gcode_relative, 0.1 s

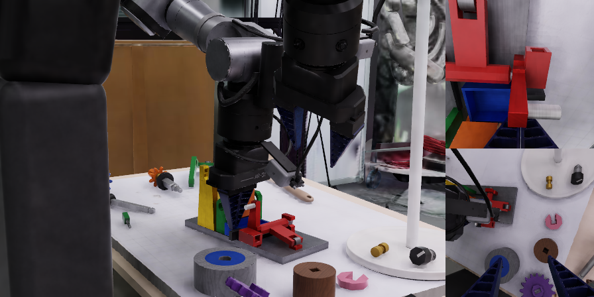R 250 -227 203, 33 42 -84, 39 -87 -28, 56. L 247 -10 37, -2 7 -100, -96 -29 0, 3. Camera -261 -909 385, 47 86 -21, 88 -48 0

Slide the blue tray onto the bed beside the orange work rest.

T1 G91 G1 X0.0 Y0.0 Z0.0 A0.0 B0.0 C0.0 S55.6
T2 G91 G1 X2.1 Y0.5 Z0.0 A0.0 B0.0 C0.0 S0.0
